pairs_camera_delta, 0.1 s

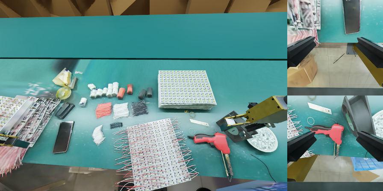R 371 141 473, -1 55 84, 100 2 0, 91. L -513 199 462, 4 56 83, 100 4 -8, 91. Camera 626, -4 -53 -84

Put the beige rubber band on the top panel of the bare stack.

R: position x=-88 y=-7 z=+27 rotation rx=-0.4 ry=-2.3 rz=-5.5 | L: position x=+0 y=+0 z=+0 rotation rx=+0.0 ry=+0.0 rz=+0.0
